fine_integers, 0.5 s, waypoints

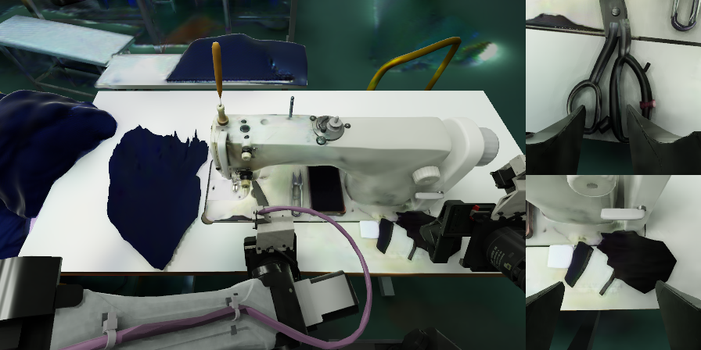R 202 -334 136, 80 -2 -60, 0 -100 2, 87. L 187 -25 22, 78 11 -62, 12 -99 -2, 39. Camera 52 -19 558, 52 1 -86, 1 -100 -1
20201,-33435,13577,27916,132,13905,8692,18730,-2476,2246,-27574,-1594,-13428,3850

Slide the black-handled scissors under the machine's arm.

20213,-33429,13572,27911,133,13920,8697,18789,-2570,2003,-27683,-1699,-13492,3762
